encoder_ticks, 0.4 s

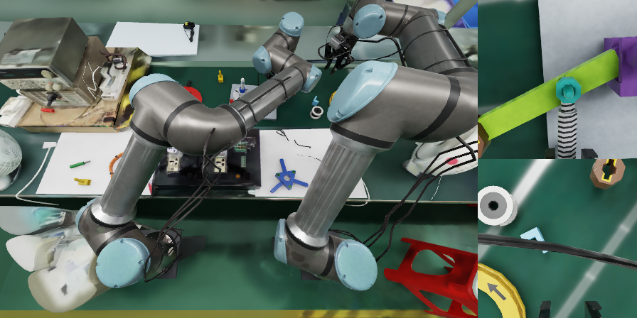R joints 73 -49 59 -99 -90 37, 769 -411 153, 0 0 -100, 81 58 0, 30. L joints 47 -35 46 -111 -83 -34, 750 -174 87, 20 -3 -98, 15 99 0, 24. Camera 76 1 753, 38 0 -93, 1 -100 0
2874,1491,2714,917,1023,2467,30,2581,1653,2573,784,1098,1666,24

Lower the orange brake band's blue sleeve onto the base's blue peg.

2874,1491,2714,917,1023,2467,29,2581,1647,2563,796,1098,1666,24
